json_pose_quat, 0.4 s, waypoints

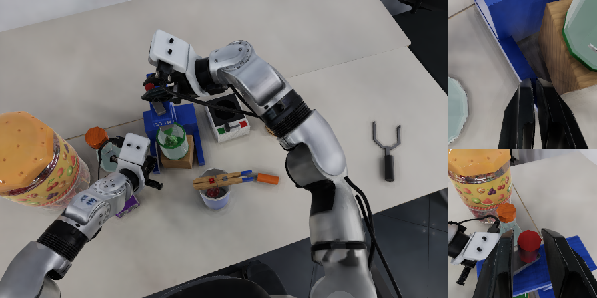R 417 -1 242, 34 84 -42, 92 -39 -2, 21. L 387 48 31, 56 -48 -67, -64 -76 1, 2. Camera 90 -20 680, 37 -14 -92, -35 -94 0
{"right": {"position": [0.417, -0.001, 0.242], "rotation": [0.302, -0.705, -0.464, -0.443], "gripper": 0.021}, "left": {"position": [0.387, 0.048, 0.031], "rotation": [0.144, 0.858, -0.312, 0.381], "gripper": 0.002}}

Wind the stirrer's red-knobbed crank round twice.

{"right": {"position": [0.416, 0.002, 0.243], "rotation": [0.303, -0.700, -0.467, -0.447], "gripper": 0.036}, "left": {"position": [0.383, 0.050, 0.024], "rotation": [0.140, 0.865, -0.313, 0.366], "gripper": 0.001}}
